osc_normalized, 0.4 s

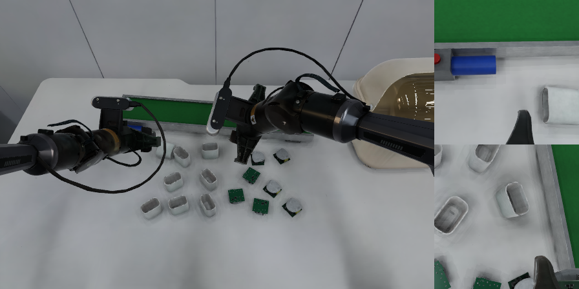R 380 -13 183, 46 30 -83, 88 -27 39, 37. L 402 221 133, 67 -19 -71, -17 -98 11, 61. Camera -13 33 677, 58 0 -82, -1 -100 0

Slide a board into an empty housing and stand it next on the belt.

[0.000, 0.000, 0.000, 0.000, 0.000, 0.000, 1.00, 0.052, 0.011, -0.043, -0.110, 0.199, 0.378, -0.26]
